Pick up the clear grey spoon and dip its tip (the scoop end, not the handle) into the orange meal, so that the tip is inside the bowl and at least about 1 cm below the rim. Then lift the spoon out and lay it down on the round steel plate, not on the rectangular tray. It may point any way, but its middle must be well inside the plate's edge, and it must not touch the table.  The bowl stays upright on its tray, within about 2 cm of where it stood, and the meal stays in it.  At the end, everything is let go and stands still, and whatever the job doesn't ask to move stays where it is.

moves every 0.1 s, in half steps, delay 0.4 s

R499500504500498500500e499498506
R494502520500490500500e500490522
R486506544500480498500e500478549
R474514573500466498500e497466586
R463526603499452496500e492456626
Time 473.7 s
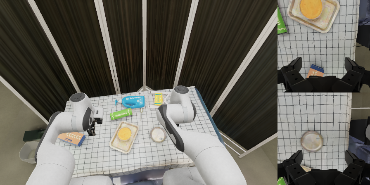C549 R547713364500600498507498400085e556627248 L422710358498600502505502400085e433627238

R450542628499442494500e487454662
R437560647496432493500e479458694
R424582662495424493500e472470718
R411602669495418493500e463486734
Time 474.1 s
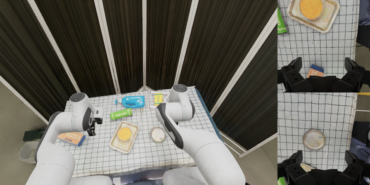C549 R544713369500600500516500401085e556625253 L422710358498600502505502400085e433627238

R399624669495414495500e454508742
R390646665493414495500e448532743
R381662652493414497500e442556734
R379672638496416499500e440576720
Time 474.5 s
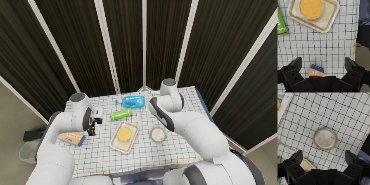C549 R535719387502600501548501412085e554620274 L422710358498600502505502400085e433627238

R381676619496420501500e437590698
R389674600496426503500e441598673
R402662581498434502500e446600647
R417642565498444502500e454594619
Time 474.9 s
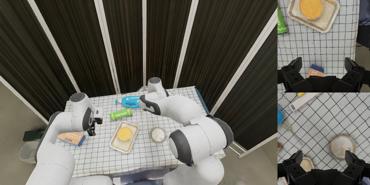C549 R519738408502600501580498440085e548623304 L422710358498600502505502400085e433627238

R435614552500456502500e463580591
R455578540500468502500e476560562
R473544530502480502500e487538537
R488520523502488502500
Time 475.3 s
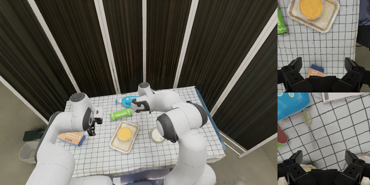C549 R502762420501600499596499473085e540634328 L422710358498600502505502400085e433627238

R495508517504494499500
R498504513
R500506508
R499508506
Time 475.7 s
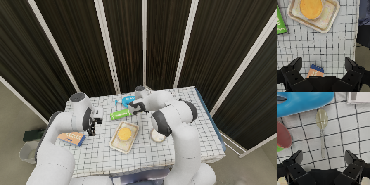C549 R496774423500600498599500487085e536643337 L422710358498600502505502400085e433627238

R499508504
R499508504
R498508502
R498504502
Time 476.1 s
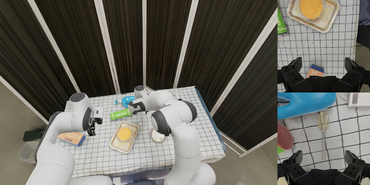C549 R495774425500600499599500488085e535643338 L422710358498600502505502400085e433627238

hold
hold
hold
hold
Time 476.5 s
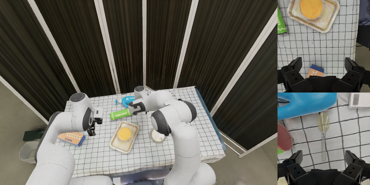C549 R495775425501600500599499489085e535644338 L422710358498600502505502400085e433627238

hold
hold
R500506498498500500460
R500512498498500500460
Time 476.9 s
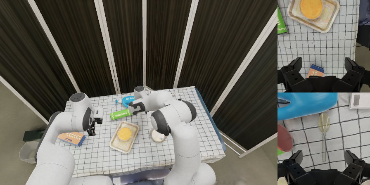C549 R495775425500600500599500489085e535644338 L422710358498600502505502400085e433627238

R500514500498500500460
R500518500500500500461
R498520502500500502471
R498516502500500502481
R498518502500500500491
